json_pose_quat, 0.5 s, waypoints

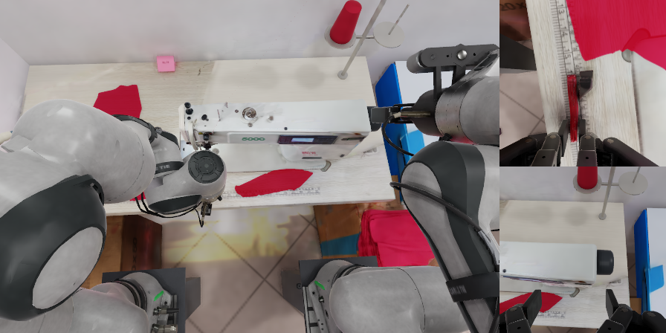R 349 -324 398, 47 2 -88, 4 -100 0, 76. L 280 85 17, 5 8 -100, 99 -14 4, 17. Camera 79 2 926, 31 -5 -95, -6 -100 4
{"right": {"position": [0.349, -0.324, 0.398], "rotation": [0.005, -0.970, -0.019, -0.242], "gripper": 0.076}, "left": {"position": [0.280, 0.085, 0.017], "rotation": [0.014, -0.755, -0.654, -0.045], "gripper": 0.017}}

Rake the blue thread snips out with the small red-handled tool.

{"right": {"position": [0.339, -0.251, 0.381], "rotation": [0.021, -0.971, -0.106, -0.214], "gripper": 0.026}, "left": {"position": [0.278, 0.093, 0.050], "rotation": [0.014, -0.756, -0.653, -0.044], "gripper": 0.026}}
